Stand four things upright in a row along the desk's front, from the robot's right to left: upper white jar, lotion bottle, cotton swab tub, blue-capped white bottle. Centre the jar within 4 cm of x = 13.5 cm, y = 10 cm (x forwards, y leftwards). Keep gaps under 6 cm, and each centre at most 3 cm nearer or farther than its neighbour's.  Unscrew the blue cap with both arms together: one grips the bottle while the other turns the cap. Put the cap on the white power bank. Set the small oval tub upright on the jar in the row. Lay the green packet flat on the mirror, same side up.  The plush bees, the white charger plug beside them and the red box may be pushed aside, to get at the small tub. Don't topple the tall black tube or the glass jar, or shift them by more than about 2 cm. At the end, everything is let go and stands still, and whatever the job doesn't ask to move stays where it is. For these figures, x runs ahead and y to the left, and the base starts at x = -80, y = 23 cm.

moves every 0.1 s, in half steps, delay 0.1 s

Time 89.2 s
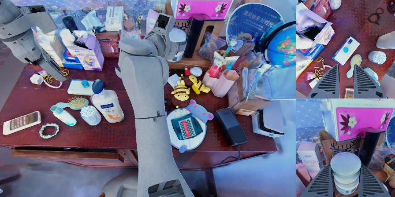C561 R527607377542550576588499452084e498580232 L422607332508600506555501416045e402485256 E500527

R502500500500500500487
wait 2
R494488487
R486474474
R480476468
R474482467
R481494480
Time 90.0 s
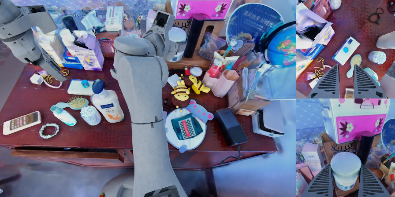C561 R525603371542550576587499452084e496581230 L422607332508600506555501416045e402485256 E500527

R491500493
R496500499
R496498499
R496500499
hold
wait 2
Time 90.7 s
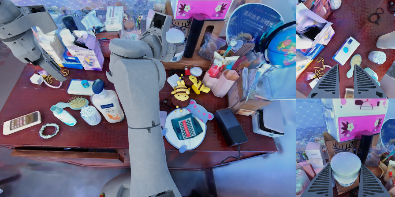C561 R523603370542550576588499452084e495583227 L422607332508600506555501416045e402485256 E500527

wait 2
R497500490500496500490
R492500483500492500490
R483508466500484500490
R477510451500478500490
R473516435498472500490
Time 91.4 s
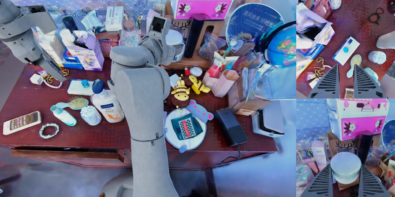C561 R520602365536549579591499459084e497587223 L422607332508600506555501416045e402485256 E500527

R471518429498470498490
R467520418500466498490
R464524408500462500490
R466528410498464498490
R469528415498466498490
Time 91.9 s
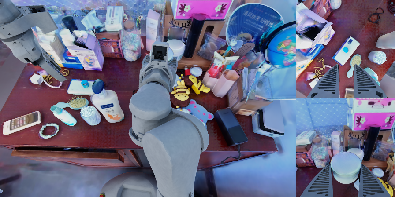C561 R507605344506550587600500493084e510603207 L421607332508600506555501416045e402485256 E500527

R483530414499466496490
R482534406499464496490
R469542401499462496490
R467544403499464496490
R468548407498464498490
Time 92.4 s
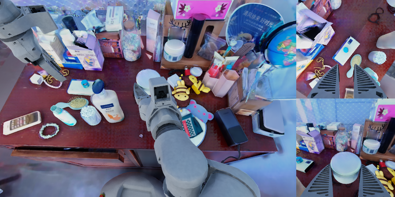C561 R499611323481549585597499522084e535610192 L421607332508600506555501417045e402485256 E500527

R468548411498466498490e646468412
R477562430500474498490e628460415
R487578447499482496490
R498580470498490498490
R505572489
